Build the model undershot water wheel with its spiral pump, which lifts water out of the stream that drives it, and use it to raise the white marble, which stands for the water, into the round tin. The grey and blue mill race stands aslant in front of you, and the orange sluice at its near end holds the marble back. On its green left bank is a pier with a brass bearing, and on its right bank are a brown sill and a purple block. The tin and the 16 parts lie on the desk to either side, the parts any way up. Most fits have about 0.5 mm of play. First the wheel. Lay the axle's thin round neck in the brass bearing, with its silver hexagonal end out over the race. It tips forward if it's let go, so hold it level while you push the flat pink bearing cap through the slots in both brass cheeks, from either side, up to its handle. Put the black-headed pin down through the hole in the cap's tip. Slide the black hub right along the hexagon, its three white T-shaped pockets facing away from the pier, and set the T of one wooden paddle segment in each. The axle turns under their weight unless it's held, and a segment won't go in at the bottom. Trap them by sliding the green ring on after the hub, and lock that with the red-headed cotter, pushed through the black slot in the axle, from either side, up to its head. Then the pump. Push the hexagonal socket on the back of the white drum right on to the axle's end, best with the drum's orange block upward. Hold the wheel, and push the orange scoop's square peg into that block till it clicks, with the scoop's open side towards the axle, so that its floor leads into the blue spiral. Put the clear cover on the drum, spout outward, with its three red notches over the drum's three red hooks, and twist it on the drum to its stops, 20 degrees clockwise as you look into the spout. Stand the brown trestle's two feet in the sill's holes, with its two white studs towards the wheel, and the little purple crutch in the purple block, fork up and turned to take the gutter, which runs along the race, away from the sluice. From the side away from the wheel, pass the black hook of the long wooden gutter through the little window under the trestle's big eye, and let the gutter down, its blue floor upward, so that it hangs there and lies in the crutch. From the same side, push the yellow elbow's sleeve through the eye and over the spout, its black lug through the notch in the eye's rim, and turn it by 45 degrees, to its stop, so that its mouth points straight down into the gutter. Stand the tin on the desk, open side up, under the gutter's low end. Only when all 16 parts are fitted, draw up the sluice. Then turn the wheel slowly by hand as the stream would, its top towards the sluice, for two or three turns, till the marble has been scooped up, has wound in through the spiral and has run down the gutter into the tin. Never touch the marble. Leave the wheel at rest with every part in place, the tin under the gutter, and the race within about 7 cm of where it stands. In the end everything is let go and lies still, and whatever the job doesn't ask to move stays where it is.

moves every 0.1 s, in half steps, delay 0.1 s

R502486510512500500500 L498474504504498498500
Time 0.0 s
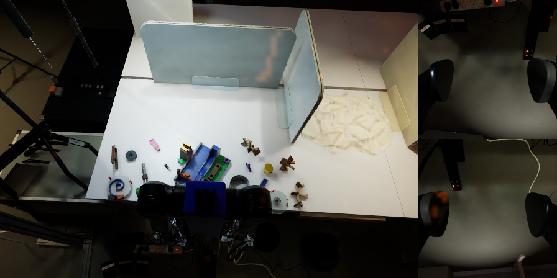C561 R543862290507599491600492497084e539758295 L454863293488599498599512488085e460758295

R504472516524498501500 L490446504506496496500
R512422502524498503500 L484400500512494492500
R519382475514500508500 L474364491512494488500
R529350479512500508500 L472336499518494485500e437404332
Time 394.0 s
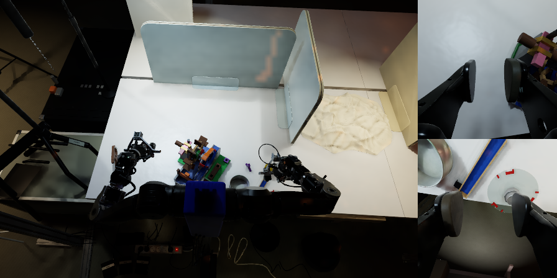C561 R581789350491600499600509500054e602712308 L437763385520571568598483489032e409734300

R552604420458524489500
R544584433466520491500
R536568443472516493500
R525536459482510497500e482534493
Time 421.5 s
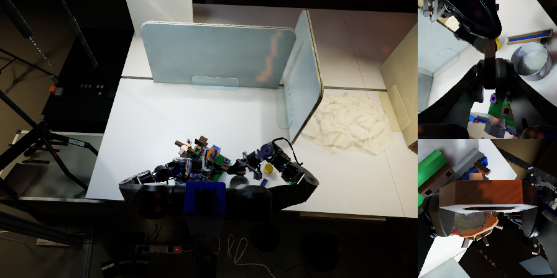C561 R530770356427564475453427449071e593723322 L520766358595531508485563424012e426743327

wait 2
R498500502 L498500500500500500514
L498500500500500500513
L478492499500500500511
L456484497
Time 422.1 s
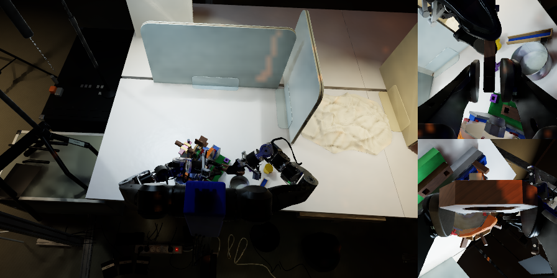C561 R529770356427563475454427449071e592723323 L519765357595531507485563424024e424741326

L430482502494492500500e438454488
Re506484506 L418486509488482498500e433448478
Re506484508 L413496519480468501500
R506500502 L415502525472458499500
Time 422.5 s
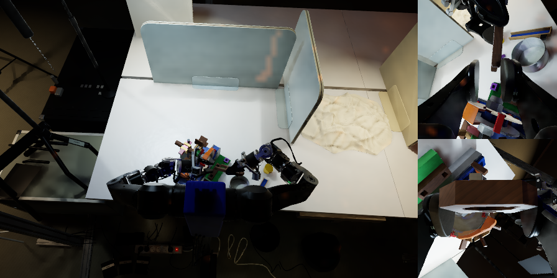C561 R529771355427563474455426450071e593723323 L506761360594529516497557418024e415735322

R500502508492512500490 L413508527468452499500
R494506508484522500490 L411508527466450497500
R490512510472536501490 L411508525466448497500
R488516510466544503490 L411508525468450499500
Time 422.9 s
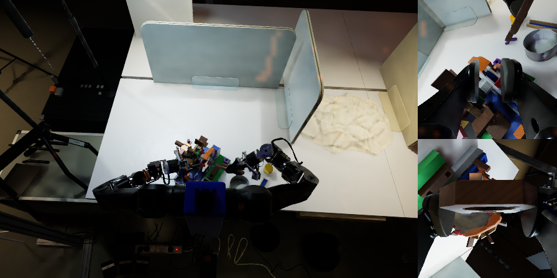C561 R529770358423561479449422464071e593723323 L489761367585532542529537412024e407728314

R488522508462546503490 L413508523466450497500
R486524508462546503490 L411508525466450497500
R484524508462546503490 L413506525468450499500
R484524506462546503490 L413506525468450499500
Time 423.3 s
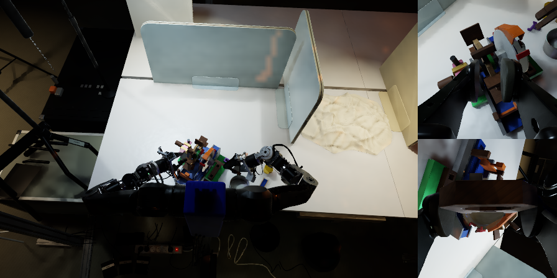C561 R527773360417555489445417498071e592724321 L475762372571539559557517420024e402722309

R484524506460546503490 L415502525468452497500
R486524506460546503490 L413502525468452497500
R484524506462546503490 L413500527470452497500
R486526504462546503490 L415500529468452497500
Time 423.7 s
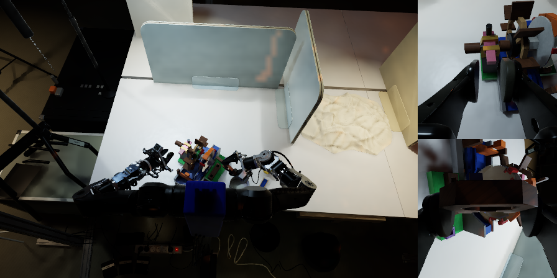C561 R524776363415552503453420537071e592727318 L458762378550552569582497443024e399715307

R482524503462544503490 L415500529468450497500
R482524501462544503490 L415496533472450497500
R482522503462544503490 L427494530478460499500
R482522501460544503490 L441494526482468499500
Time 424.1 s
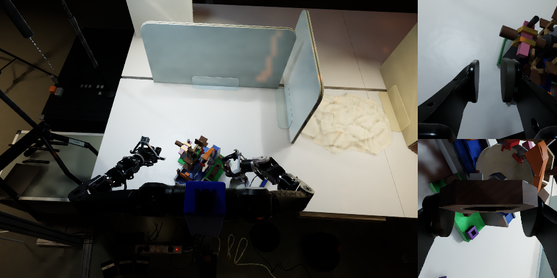C561 R522780366417553520476436573071e590731315 L441764383526569568596484479024e398712307

R480522501462544503490e490516492 L467494517492482500500e504516496
R478522501462542505490e490514496 L486492510500494502500e506520492
R480524499462540503490
R480526499460542501490 L504510492
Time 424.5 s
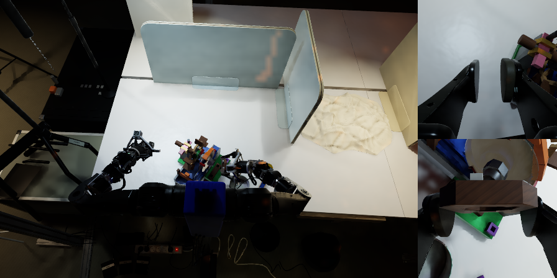C561 R520783369424557532506457590071e587735312 L437762386521571568598484487024e398713307

R478522499462542503490 L502504496
R478520499462542505490e480518503
R478520501462542505490e480516509 Le508522490
R480524501462540501490 Le510526488
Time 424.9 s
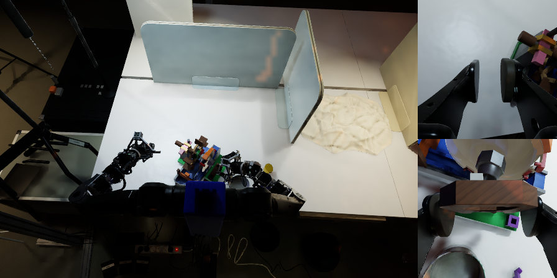C561 R518788370434565539537483591071e583740311 L436762385520571567598485488024e398714306

R478516503470532501490 L504504498
R480510503476526503490 L502506496
R486506498486512502490
R490502494
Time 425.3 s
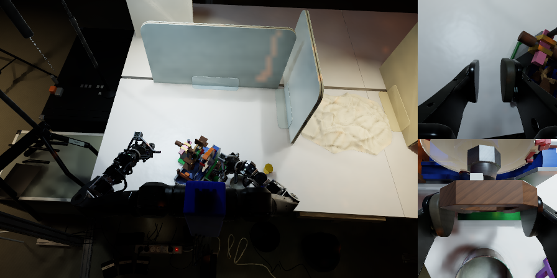C561 R515789372441570541555498584071e580743312 L437763385521571567598483488024e399716305

R494504492
R496504492
R496504492
R496504492
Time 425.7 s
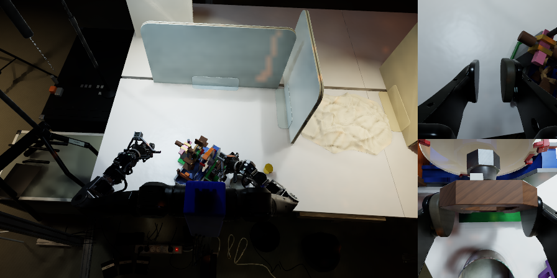C561 R515789372440569541555498584071e579743312 L437762385521571567598483488024e399717305

R496504494
R496502494
R496502496
hold
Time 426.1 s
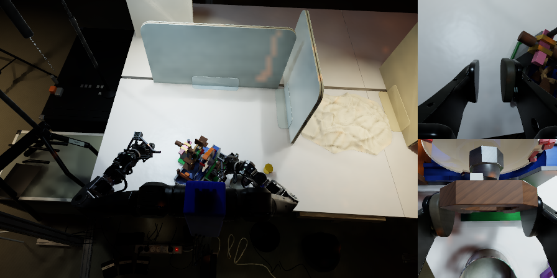C561 R515790371441570539554499584071e579743312 L437762385521571567598483488024e399717305

hold
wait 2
R492504504
R484508508
R478508513
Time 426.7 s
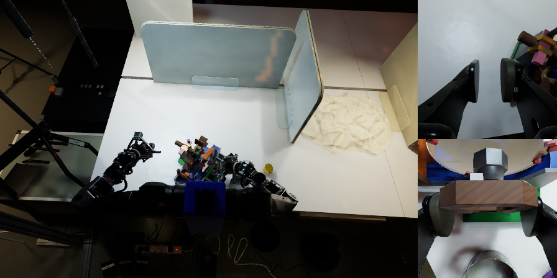C561 R513790371440570538553500584071e578744313 L437762385521571567598483488024e399717305

R481508517
R490504512
R498500508
R504500506
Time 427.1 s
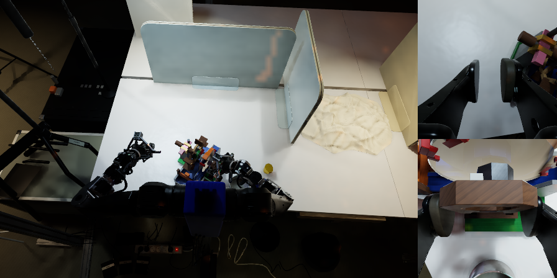C561 R510791372439570538553500585071e575745314 L437762385521571567598483488024e399717305

R504502506
R504500506
R504500506
R502500504
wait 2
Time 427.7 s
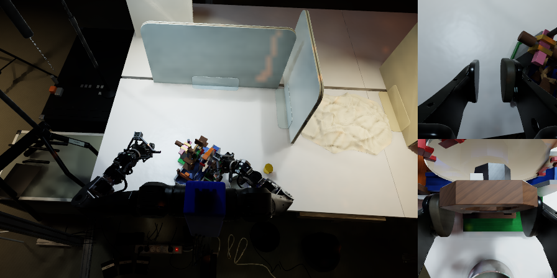C561 R510791373440570539554500584071e575745314 L437762385521571567598483488024e399717305

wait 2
R500506500
R502514498
R500516498
R500516496
R498516496
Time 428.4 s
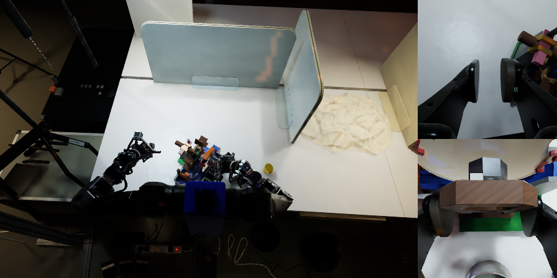C561 R511793374441570540554499584071e575745315 L437762385521571567598483488024e399717305

R498518494
R498512494
R500510492
R500510492
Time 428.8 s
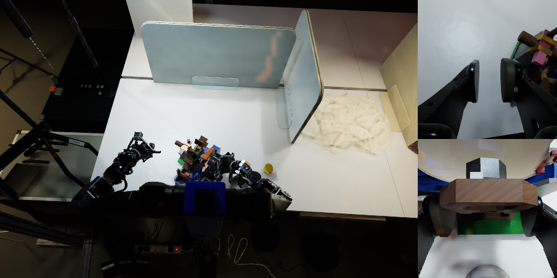C561 R511794374440569541554498584071e574746315 L437762385521571567598483488024e399717305

R500510492
R500510492
R502510492
R502510492
R500510494
R502510492
R502510492
R500510492
R500510492
R502510492
R502498496
R504486500
R504478502
R504474504
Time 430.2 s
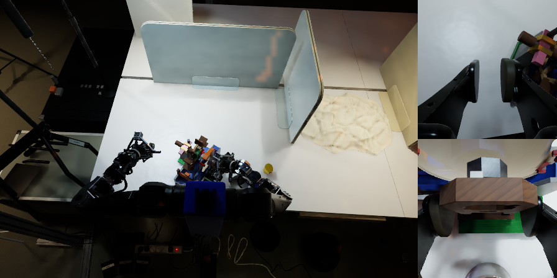C561 R511793373441571538554500584071e575745315 L437762385521571567598483488024e399717305

R502478506
R502484508
R502500502
R500510496
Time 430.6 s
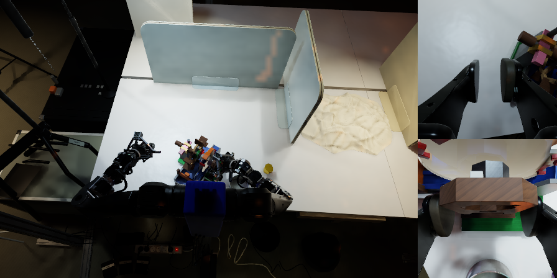C561 R510792373440571538553500585071e575745315 L437762385521571567598483488024e399717305

R500508494
R502504496
R500500496
hold
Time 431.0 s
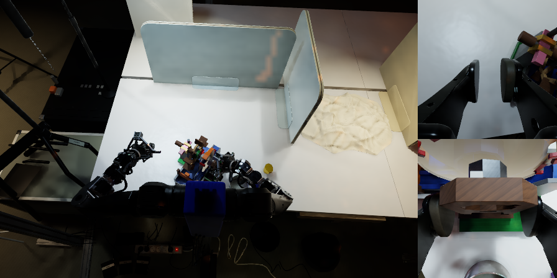C561 R511792374440570539554499584071e575745315 L437762385521571567598483488024e399717305

hold
hold
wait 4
R500506500
R500512498504500500490
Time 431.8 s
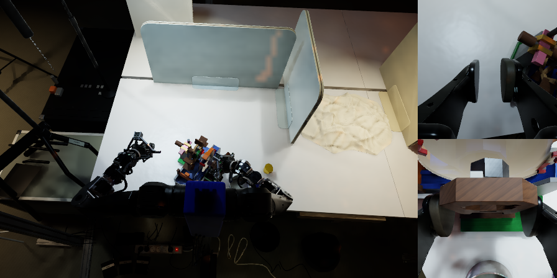C561 R511792373440570539554499584071e575745314 L437762385521571567598483488024e399717305

R502516496
R500518492
R498512494
R500510494
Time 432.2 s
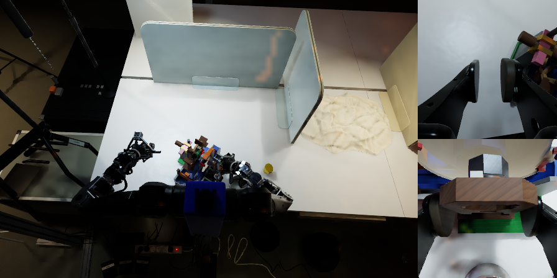C561 R511794374439568541554497584071e575745314 L437762385521571567598483488024e399717305

R500510494
R500510494
R500510494
R500510494
R500510494
R500510494
R500510494
R500510494
R500510494
R500510494
R500510494
R502498498
R504488502
R504480506
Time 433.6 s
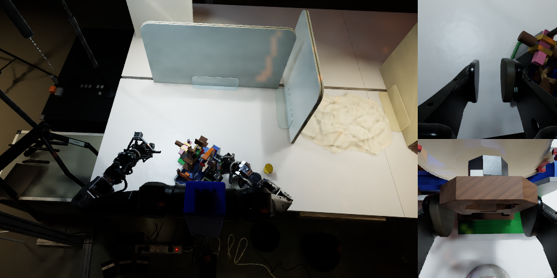C561 R511794373440569540554498584071e575745314 L437762385521571567598483488024e399717305

R502472510
R502476510
R502482512
R502498506
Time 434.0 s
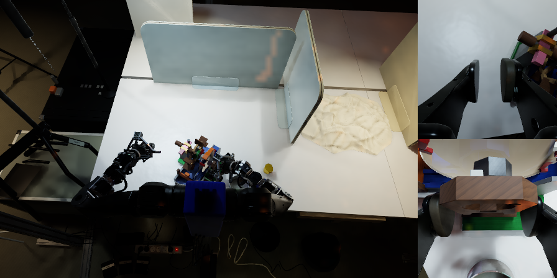C561 R511792372440570539554499584071e575745314 L437762385521571567598483488024e399717305

R500508500
R498506498
hold
hold
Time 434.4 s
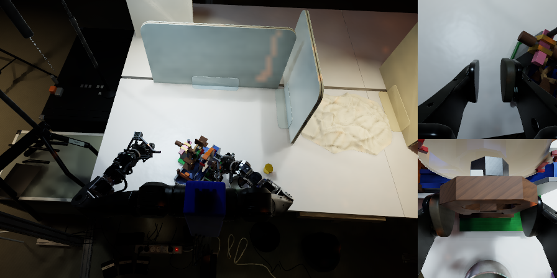C561 R511792373440570540554497584071e575745314 L437762385521571567598483488024e399717305

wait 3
R498502500500500502490
R498506500502500504490
R500508498
R502506496
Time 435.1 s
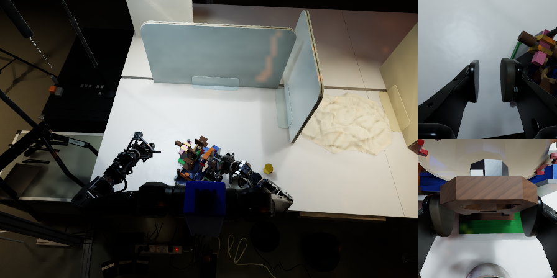C561 R511793373439568541554497584071e575745314 L437762385521571567598483488024e399717305

hold
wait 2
R500506498
R500510498
R500508496
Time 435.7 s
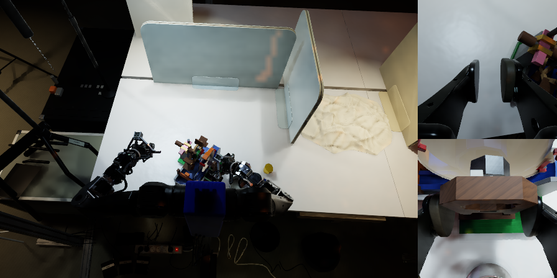C561 R511794373439568541554497584071e575746313 L437762385521571567598483488024e399717305

R500504498
hold
hold
hold
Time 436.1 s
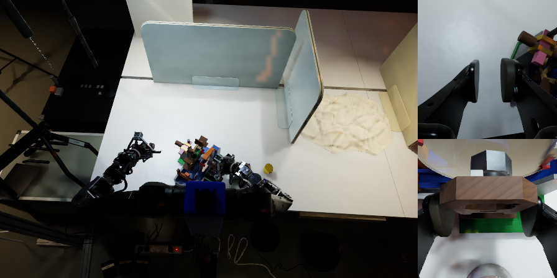C561 R511794373439568541554498584071e575746313 L437762385521571567598483488024e399717305

hold
R500508500
R500516500
R502520498
R504520496498500498490
R502514496
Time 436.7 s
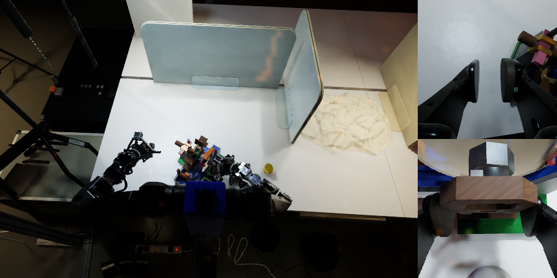C561 R511797373439568541554497584071e574746313 L437762385521571567598483488024e399717305

R502508498
R502504498
R502504498
R502504498
R502504498
R502504498
R502504498
R502504498
R502504498
R502502498
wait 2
R502502500500500498514
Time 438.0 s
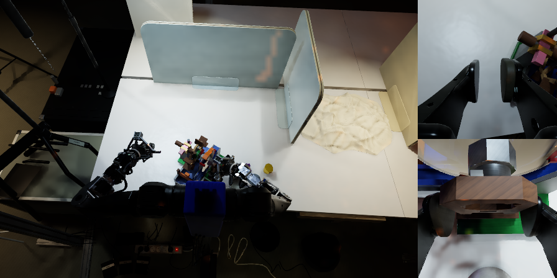C561 R511798373439568541554498584071e574746313 L437762385521571567598483488024e399717305

R504500500500502498510
R514484494500502500507
R522460489
R546468497496508494460
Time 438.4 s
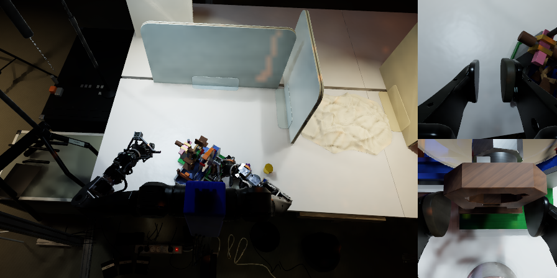C561 R512798371440570539554498584080e575746313 L437762385521571567598483488024e399717305

R562482506486514486460
R571498522477522479460
R575506540475526475476
R578508552475530473488
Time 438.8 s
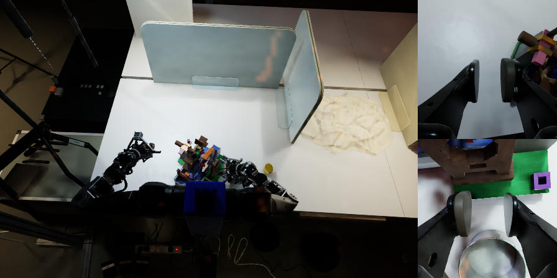C561 R526799369456584531564505577027e579743314 L437762385521571567598483488024e399717305

R582512556473532471500
R574510554471530473500
R572510556471530473500
R572510556473530473500
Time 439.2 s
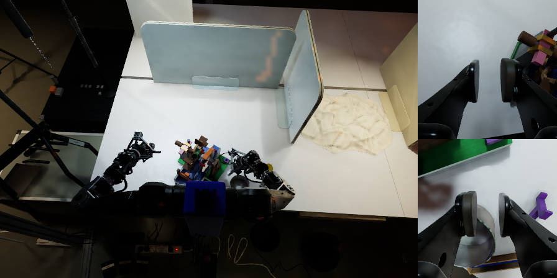C561 R543805376482597514579506561024e575741323 L437762385521571567598483488024e399717305

R570512554473530473500
R553508546477526477500
R539502541483520483500
R513496532496510492500
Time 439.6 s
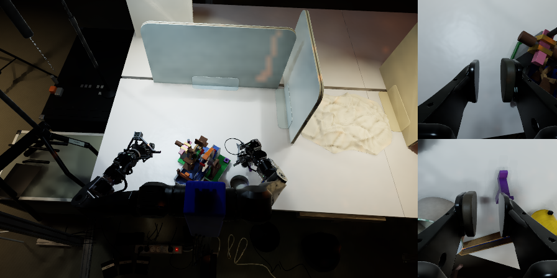C561 R556809381500600497589501545024e569739334 L437762385521571567598483488024e399717305

R501492522
R492492514
R494494512
R494494512
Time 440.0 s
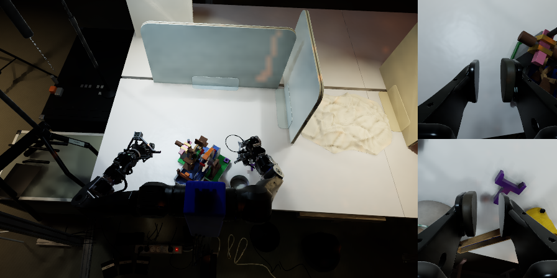C561 R556809383502600496590500544024e567738337 L437762385521571567598483488024e399717305

R494494512
R494494510
R498496506
R498498504
R498498504
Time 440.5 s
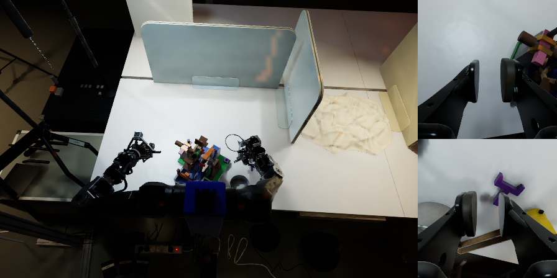C561 R556808384502600497590500544024e567738337 L437762385521571567598483488024e399717305

hold
hold
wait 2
R506500498506510502530
R510502498512520504530
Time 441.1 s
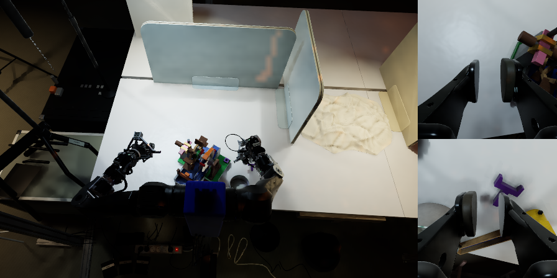C561 R555808384501600498590500543029e567738337 L437762385521571567598483488024e399717305

R520504493518534505518
R531508481520542505500
R531508479524546505500
R531510477524546505500
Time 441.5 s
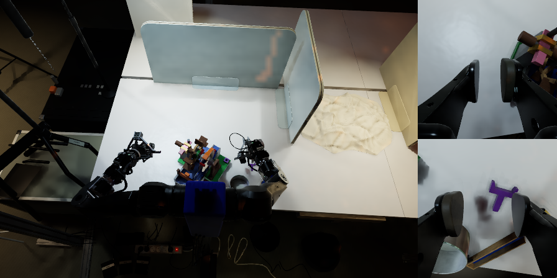C561 R558807386499599517599498517053e572741329 L437762385521571567598483488024e399717305

R525510477518536505500
R521510479512528504500
R514508486506516502500
R508506488500506500500
